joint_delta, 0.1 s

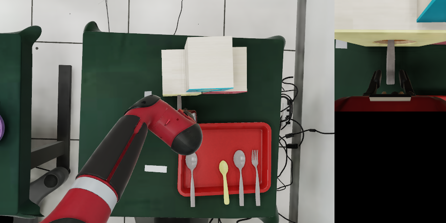R joints 19 -1 -32 65 -110 -28 238, 651 -22 50, 27 0 -96, 2 -100 0, 32. Camera 666 35 1050, -2 -1 -100, -1 -100 1

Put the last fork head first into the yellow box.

R500477501532514501473501
